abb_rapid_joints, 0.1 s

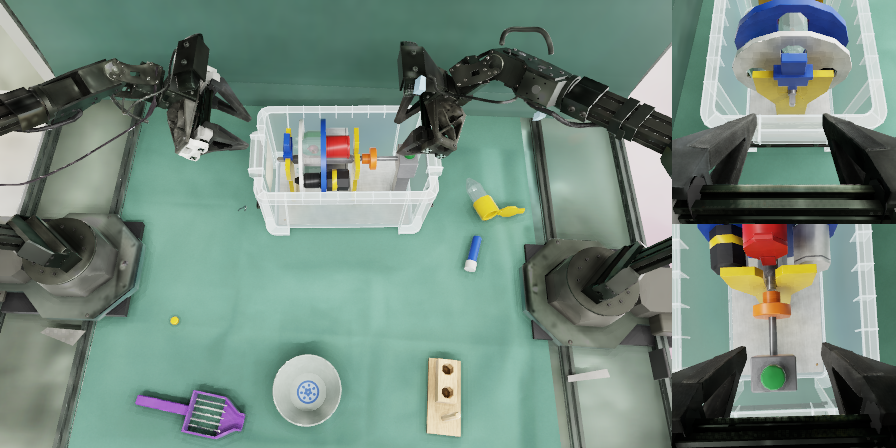R joints -41 -5 19 31 54 -58, 209 -108 196, -4 56 -83, 100 6 -1, 58. L joints 50 -20 41 -57 44 81, 186 156 225, 4 -80 -60, -100 -6 1, 49. Camera -281 -12 924, 40 1 -92, 5 -100 1
T_ROB_R: MoveAbsJ [-41.3,-5.0,18.8,30.6,54.4,-58.3], vmax, fine, tool0;
T_ROB_R: g_MoveTo 58.2;
T_ROB_L: MoveAbsJ [50.0,-20.4,40.8,-57.3,44.5,80.9], vmax, fine, tool0;
T_ROB_L: g_MoveTo 48.7;

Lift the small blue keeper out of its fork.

T_ROB_R: MoveAbsJ [-40.8,-5.7,18.3,31.4,54.3,-58.5], vmax, fine, tool0;
T_ROB_R: g_MoveTo 57.1;
T_ROB_L: MoveAbsJ [50.0,-21.0,39.8,-58.2,45.3,81.2], vmax, fine, tool0;
T_ROB_L: g_MoveTo 47.5;
